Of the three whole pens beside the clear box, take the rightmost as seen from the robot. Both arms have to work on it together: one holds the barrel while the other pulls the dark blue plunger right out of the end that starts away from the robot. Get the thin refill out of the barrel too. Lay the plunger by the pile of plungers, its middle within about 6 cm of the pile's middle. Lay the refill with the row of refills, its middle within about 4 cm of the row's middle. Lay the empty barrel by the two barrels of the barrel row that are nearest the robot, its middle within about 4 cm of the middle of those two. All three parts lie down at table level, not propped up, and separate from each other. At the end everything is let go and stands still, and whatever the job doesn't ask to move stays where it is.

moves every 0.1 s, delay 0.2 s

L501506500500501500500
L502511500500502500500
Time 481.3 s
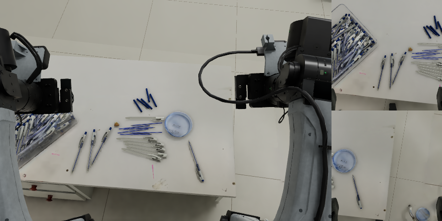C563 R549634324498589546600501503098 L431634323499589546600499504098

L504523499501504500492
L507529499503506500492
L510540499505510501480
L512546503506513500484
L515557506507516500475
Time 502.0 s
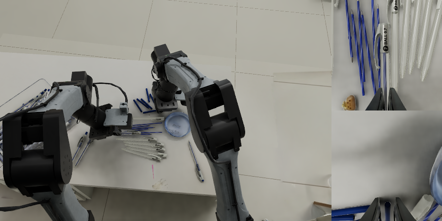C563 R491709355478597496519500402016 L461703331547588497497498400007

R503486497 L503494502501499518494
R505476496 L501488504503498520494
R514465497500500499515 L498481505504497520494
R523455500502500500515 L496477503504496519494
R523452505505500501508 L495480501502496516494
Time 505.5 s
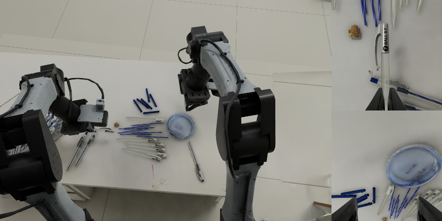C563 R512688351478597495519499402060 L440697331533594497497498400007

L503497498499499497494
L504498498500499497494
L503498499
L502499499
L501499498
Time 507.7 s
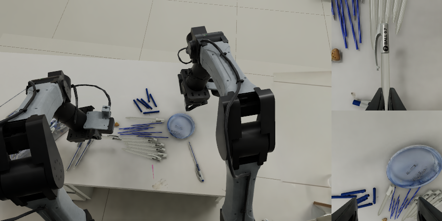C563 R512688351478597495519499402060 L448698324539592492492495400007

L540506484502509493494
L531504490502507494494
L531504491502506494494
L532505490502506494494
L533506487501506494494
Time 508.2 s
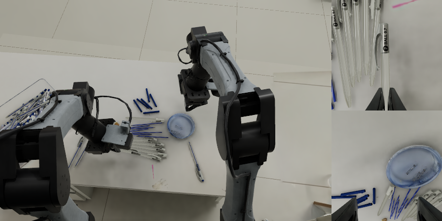C563 R512688351478597495519499402060 L462699315544588486478495403007

L529505491501505495494
L521508496501503495494
L517510499502502496494
L515512499501501497494
L514511500501501497494
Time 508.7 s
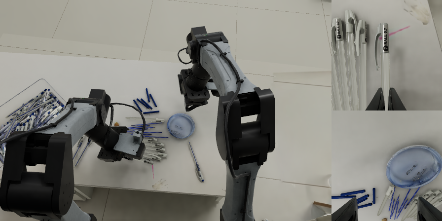C563 R512689351478597495519499402060 L472702309548586482470496405007

L510509502
L507509503
L505511503
L504513502
L504515501
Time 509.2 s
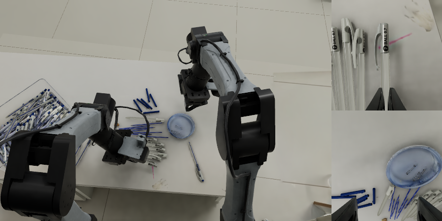C563 R512689351478597495519499402060 L475704309550585483469499405007

L504514500
L504512501
L504510501
L504508501
L504508500
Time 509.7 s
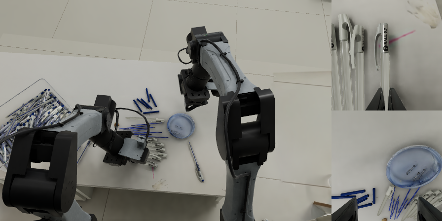C563 R512689351478597495519499402060 L475707309550585483469500405007

L504507499
L504507499
L503506499
L502503500
hold
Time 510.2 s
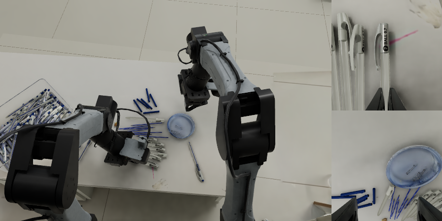C563 R512689351478597495519499402060 L475708309550585482469499405007

hold
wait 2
R506497499 L500500499500501500514
R513495498 L500500499500501500509
R525490496 L500500500500501500507
R537485493 L500499500
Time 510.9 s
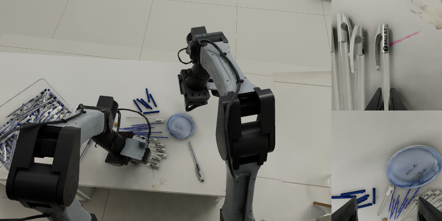C563 R512689351478597495519499402060 L476709309550585482469498405013

R535483492
R535478490 L500494500
R535473489502497501500 L500489500
R534471489503496500500 L500486500
R535470490503497500500 L502476505
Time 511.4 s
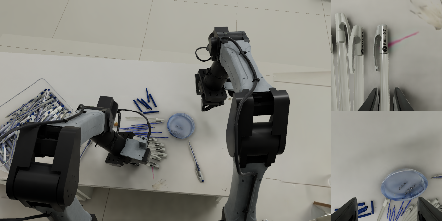C563 R526688350478597493516497401060 L476709309550584481469497405016

R534470491503496500500 L505468509
R524473494504496500500 L512470517504498504500
R515476496504496500500 L518477521504496507500
R505479497504496500500 L522488525503491514500
R501480499504497500500 L521497531504487520500
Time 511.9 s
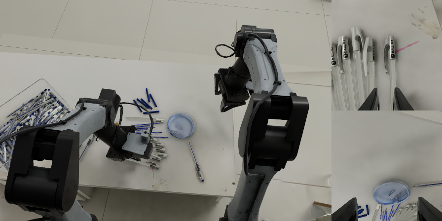C563 R539684347477597492516496401060 L479702311550585481468498405016

R500481500505498499500 L511501526503488517500
R500481500505498499500 L507506528504486518495
R500482501505498499500 L505506527504486518495
R500482501505498499500 L508505530506487518500
R500484501504499500500 L506502525506490513500
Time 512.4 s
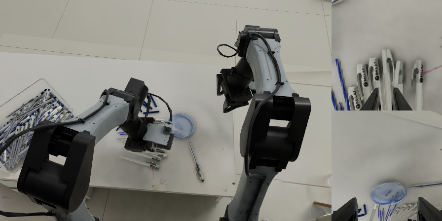C563 R540683346477597492517496402060 L488701318536592486475495403013

R500489501 L502502523506490512500
R500496500 L500501521506491511500
L502501522506492511500
R500502500 L502500519505493510500
R500502500 L501500517505494509500
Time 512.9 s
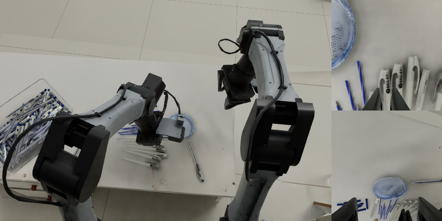C563 R540678346477597496519500402060 L492703323524597491485494401011

R500502500 L499499516505494508500
R500502500 L500499515504494508500
R500502500 L501499515504495508500
R499502500 L499499514504496507500
R499502500 L497498511504497505500
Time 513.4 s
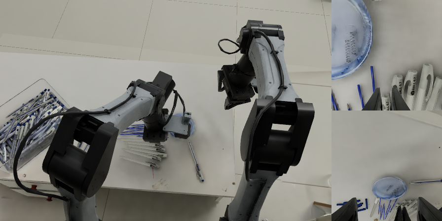C563 R540678346477597495519500402060 L495704326518598493489495401011

R499502500 L495498509504497504500
R500502500 L495497509504497503500
R500502500 L496497509504498503500
R500502500 L496497509504498503500
R499502500 L497497509504498502500
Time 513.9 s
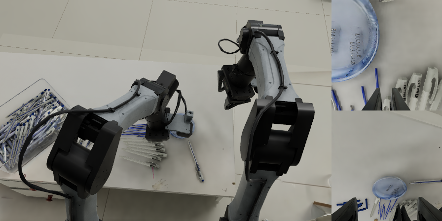C563 R540678346477597495519500402060 L495704327515599494491495400011

R500502500 L498497507503499501500
R500502500 L500498505
R500502500 L501498504
L501498503
hold
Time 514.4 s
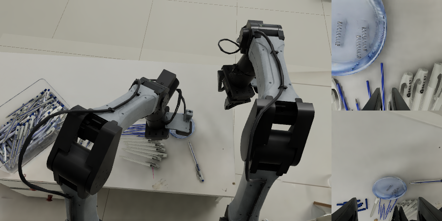C563 R540678346477597495519500402060 L494704329512599497493498400011

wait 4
L501504500
L500508500500499500500
L500508500
L499512498
L498515496
L497518494497499501500
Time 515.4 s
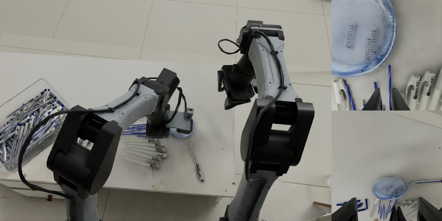C563 R540678346477597495519500402060 L495703331514599500493501400011

L496520493497498502500
L496518492497499502500
L496516493497499502500
L496516494497499502500
L495515494497499502500
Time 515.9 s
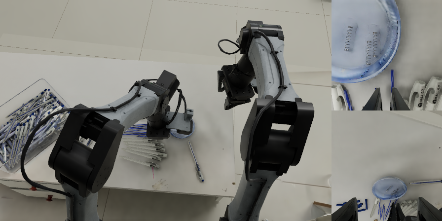C563 R540678346477597495519499402060 L495706331514599500493501400011

L495513493497499502500
L495511492497499502500
L496510492497499502500
L495510492496499502500
L495510492496499502500
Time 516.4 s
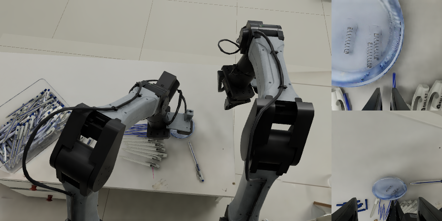C563 R540678346477597495519499402060 L495707332514599501494502400011

L495509493497500502500
L497506494
L499502498
hold
hold
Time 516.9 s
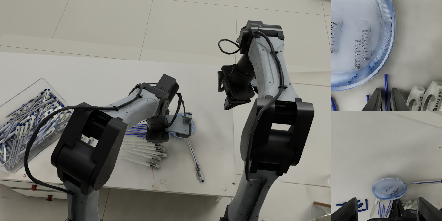C563 R540678346477597495519499402060 L494710330513599498494499400011

L499501500500500500489
L500501500500500500489
hold
hold
L500500499
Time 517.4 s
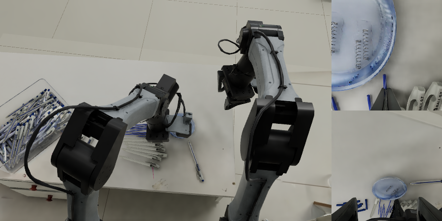C563 R540678346477597495519499402060 L494710330513599498494499400001

L500499499
L498495500
L495491500
L489489501500499500500
L484487502500498500500
L481486502
L483487502501498500500
L487488501
L490489502
L490489502502500499500
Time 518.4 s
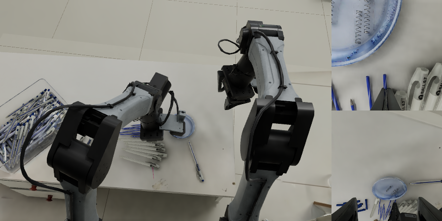C563 R540678346477597495519499402060 L489710330512599496498496400001

L490490503
L491491502
L492493502
L495493501
L496493502
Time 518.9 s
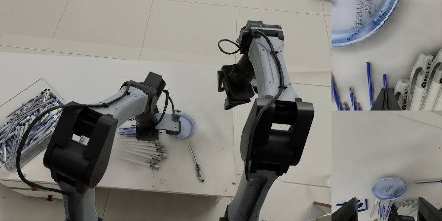C563 R540678346477597495519499402060 L486710330512599496499496400001

L497493502
L497493502
L497493502
L497493502
L497493502
L499493502
L501494502
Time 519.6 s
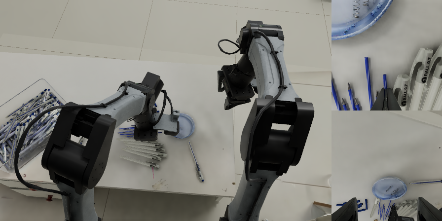C563 R540678346477597495519499402060 L485710330512599496499496400001

L502495502
L502497501
hold
hold
hold
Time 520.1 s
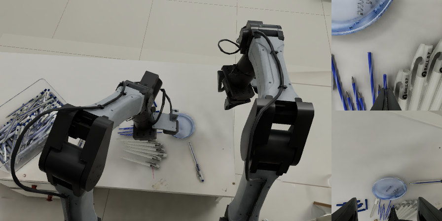C563 R540678346477597495519499402060 L484708331512599498498498400001

L501499500500500499514
L501499500500500499507
hold
hold
hold
hold
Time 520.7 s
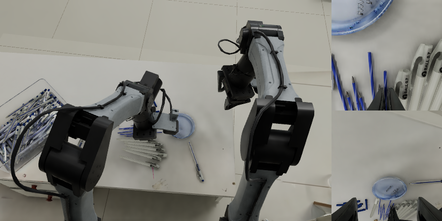C563 R540678346477597495519499402060 L484708331512599498498498400005

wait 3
L501493500
L501486500
L495474500500500498500
L490463501501500497500
L476457500500499493500
L464456498499500490500
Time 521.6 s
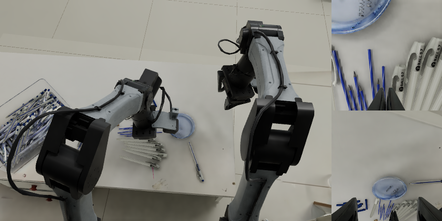C563 R540678346477597495519499402060 L484704330514599498498498400005

L455458494498501487506
L454460492498503485506
L464466490498505486505
L474471491498506487500
L489482492497506490500
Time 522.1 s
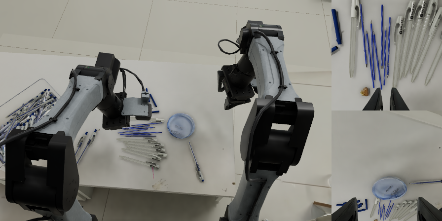C563 R540678346477597495519499402060 L467686332527596501504500400011

L498490493497505493500
L504495494497504496500
L504498496498503497500
L503499499
L502499500
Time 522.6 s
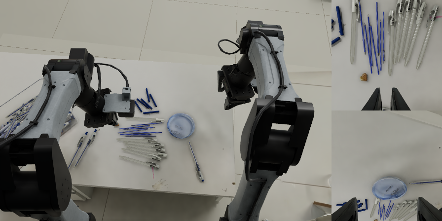C563 R540678346477597495519499402060 L461680330535594499500499400012

L502499500
hold
hold
L501502500
L500503500
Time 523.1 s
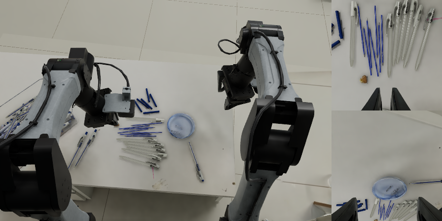C563 R540678346477597495519499402060 L462679330537593498498499400012

L500503500
L500503500
L500503500
L500502501
hold
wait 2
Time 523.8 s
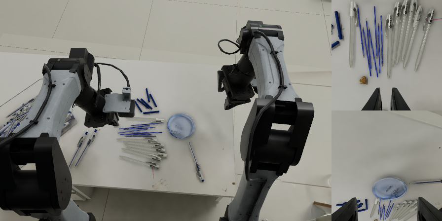C563 R540678346477597495519499402060 L462680330537593498498498400012

hold
L497501499500497500500
L495504498500494500500
L489508496501487499500
L484512494502481498500
L478514492504472497500
L474512495507467496500
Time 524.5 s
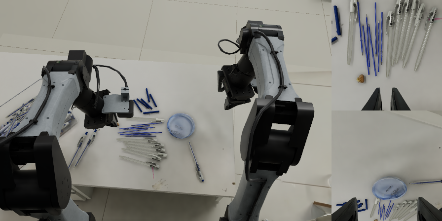C563 R540678346477597495519499402060 L460683329537593498504496400012

L471514497508462496500
L470516499508460496500
L469518501509459496500
L468518502509458496500
L467516503509458496500
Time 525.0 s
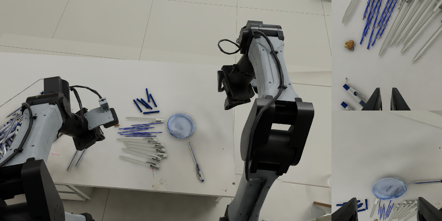C563 R540678346477597495519499402060 L449690322538591516546497411012

L467515503509459496500
L470512505510464497500
L473510505509468498500
L479505507508476499500
L482502508507481500500
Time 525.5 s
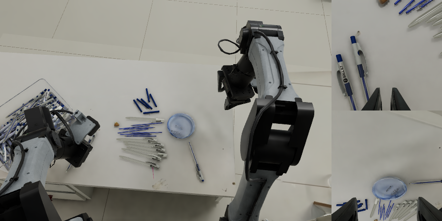C563 R540678346477597495519499402060 L438699318529589536583495444012

L486499508506487502500
L490498506506492503500
L492498504505495503500
L493498503504496503500
L494499502503497503500
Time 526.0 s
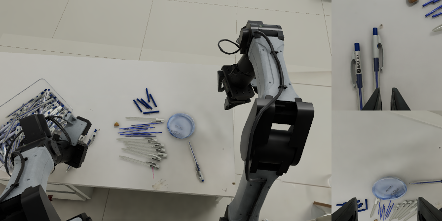C563 R540678346477597495519499402060 L434701319525587543591495459012

L494499502503497503500
L495499502503498503500
L495499501502498503500
L497500501
L498500500
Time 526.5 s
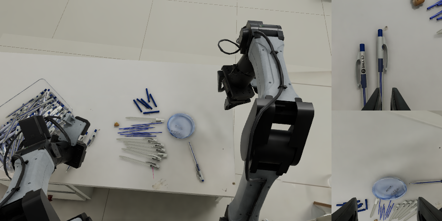C563 R540678346477597495519499402060 L433701319522586547592497461012

hold
hold
hold
hold
L500504500499501500505
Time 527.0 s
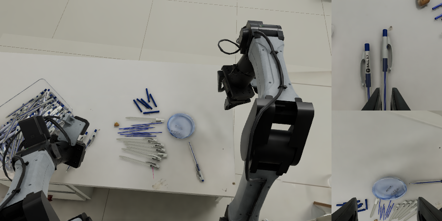C563 R540678346477597495519499402060 L432700320520586547593499462012

L500508501499501500505
L500513501
L500517501
L499517501
L499514503
L498509504
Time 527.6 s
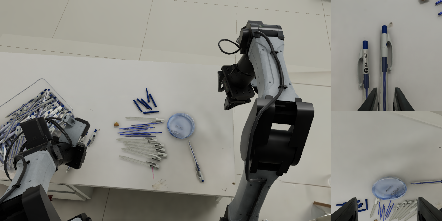C563 R540678346477597495519499402060 L432704319521586547593498462016

L499509503
L499509502
L500512500
L500510500
L500507500
